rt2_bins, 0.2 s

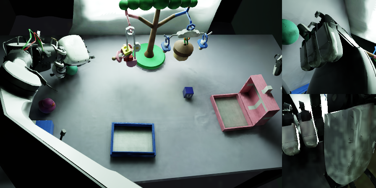R 382 -302 183, -4 56 -83, -100 -7 0, 35, tips 14 102 79, 14 40 83, 21 74 13, 39 72 5, 56 71 -7. L 554 336 25, 0 0 -100, 57 -82 0, 47, tips 24 -106 80, 27 -33 83, 20 -73 15, 36 -72 4, 53 -71 -8. Camera -5 209 702, 54 -14 -83, -9 -99 11

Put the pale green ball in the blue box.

0 128 128 128 128 128 128 170 128 128 128 128 128 128 128 128 128 128 128 128 128 128 128 128 127 128 127 128 128 255 129 134 127 129 122 127 128 128 128 128 128 128 128 128 128
